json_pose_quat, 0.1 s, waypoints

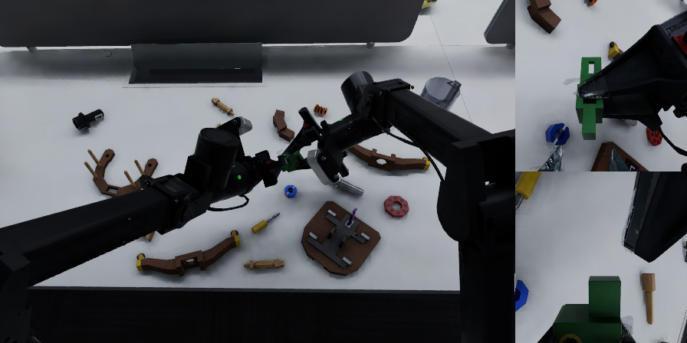R 432 -55 87, -9 82 -57, 40 55 73, 35. L 388 -11 122, 57 -60 -56, -14 -74 65, 28. Camera 4 4 707, 54 2 -84, -1 -100 -3
{"right": {"position": [0.432, -0.055, 0.087], "rotation": [0.137, -0.162, -0.870, -0.445], "gripper": 0.035}, "left": {"position": [0.388, -0.011, 0.122], "rotation": [0.355, 0.883, 0.043, 0.303], "gripper": 0.028}}

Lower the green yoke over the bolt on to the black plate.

{"right": {"rotation": [0.138, -0.165, -0.871, -0.443], "gripper": 0.000}, "left": {"position": [0.383, -0.003, 0.123], "rotation": [0.352, 0.883, 0.043, 0.306]}}
